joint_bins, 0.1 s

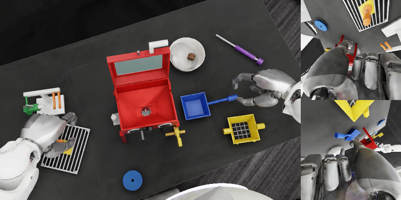R joints 99 -69 -65 93 -55 -33 22, 411 -315 87, 17 59 -79, -97 23 -3, 29, tips -52 -76 198, -46 -109 197, -24 -75 100, -4 -78 94, 14 -85 84. L joints 115 -59 -55 101 -90 -5 4, 468 197 138, 5 -24 -97, 94 -32 12, 30, tips -47 77 197, -46 117 198, -22 76 100, -2 78 94, 15 87 84. Camera 225 53 964, 29 -11 -95, -37 -93 0

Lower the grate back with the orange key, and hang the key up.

128 128 128 128 128 128 128 81 128 128 128 128 128 128 128 128 128 128 128 128 128 128 128 131 131 120 131 107 128 120 85 128 128 128 128 128 128 128 128 128 128 128 128 128 128 128
